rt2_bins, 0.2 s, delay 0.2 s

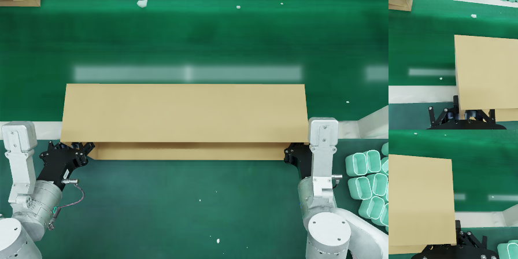R 440 -241 115, 77 -12 -63, -2 -99 17, 7. L 445 229 118, 78 -13 -62, -2 -98 17, 6. Camera 300 -7 856, 21 -1 -98, -2 -100 1

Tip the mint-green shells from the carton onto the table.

0 122 128 131 127 110 130 255 122 128 131 127 110 130 255
